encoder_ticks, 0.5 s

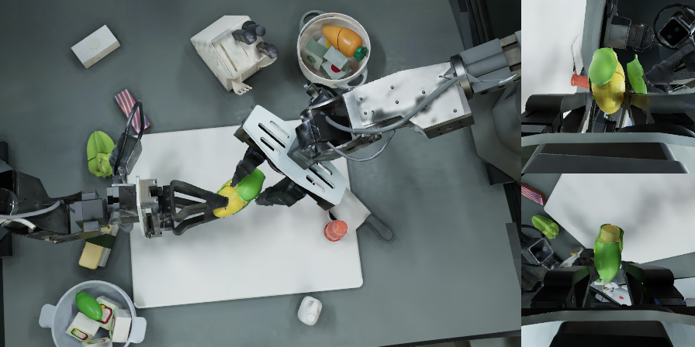R joints 5 2 23 6 30 133, -64 0 147, -12 56 -82, -69 -65 -34, 32. L joints -19 14 60 -21 -67 -94, -78 46 111, -1 -99 -15, 17 -15 97, 30. Camera -186 6 846, 20 -3 -98, -15 -99 0
2107,2067,2307,2120,2390,3566,32,1833,2210,2730,1809,1290,984,30

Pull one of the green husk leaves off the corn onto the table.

2106,2051,2309,2116,2405,3573,25,1833,2210,2730,1809,1290,984,0
